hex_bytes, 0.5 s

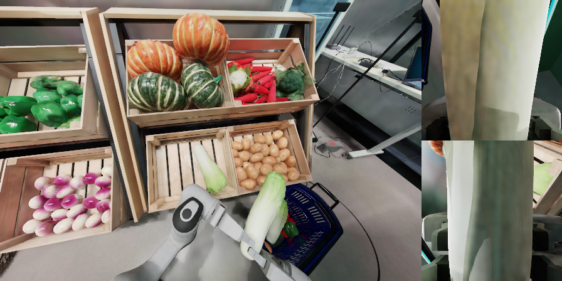R 141 544 -23, -82 0 58, 12 98 17, 63. L 143 540 2, 81 0 -58, -12 -98 -17, 74. Camera 1160, 2 78 63, 100 -2 0

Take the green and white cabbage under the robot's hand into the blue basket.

8027FD804800800800B668008008008008008002A8
